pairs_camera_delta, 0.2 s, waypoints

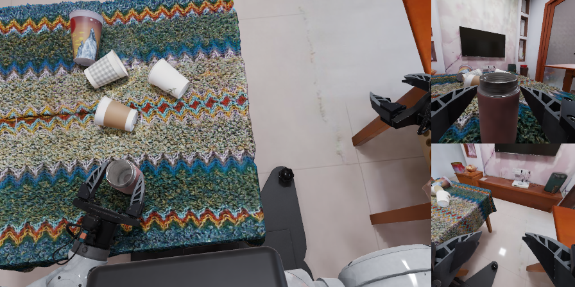R 365 -112 721, -37 -53 77, 88 -46 11, 79. L -205 65 768, 32 -91 25, 95 31 -9, 77. Camera 835, 0 -27 -96

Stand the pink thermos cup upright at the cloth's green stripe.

L: position x=-2 y=+3 z=-21 grip=+2
